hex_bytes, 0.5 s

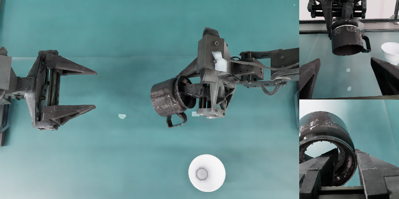R 54 642 205, -77 63 8, 9 -1 100, 18. L -125 597 180, 100 -1 1, 1 0 -100, 62. Camera 802, -1 97 26, 100 1 0

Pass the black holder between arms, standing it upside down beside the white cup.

52375D751771212736FFF80D7FC8008018057F1166
